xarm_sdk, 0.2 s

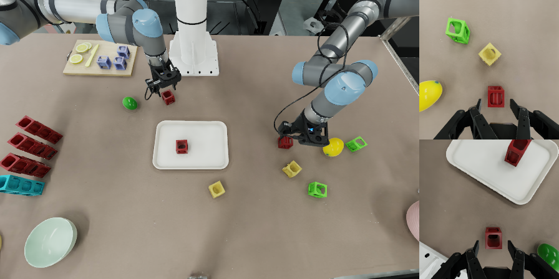R 275 -123 63, 0 0 -100, 50 -87 0, 72. L 521 388 62, 0 0 -100, -17 -99 0, 72. Camera 804 10 700, -41 7 -91, 5 100 5
right.set_servo_cartesian([275.4, -123.4, 62.8, -179.9, -0.1, 29.7])
right.set_gripper_position(695)
left.set_servo_cartesian([520.9, 388.3, 62.3, -179.9, 0.0, -9.7])
left.set_gripper_position(699)

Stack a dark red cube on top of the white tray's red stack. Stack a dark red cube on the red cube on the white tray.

right.set_servo_cartesian([275.2, -124.4, 40.1, -180.0, 0.0, 29.7])
right.set_gripper_position(694)
left.set_servo_cartesian([520.8, 386.0, 40.3, -179.9, -0.2, -9.6])
left.set_gripper_position(698)
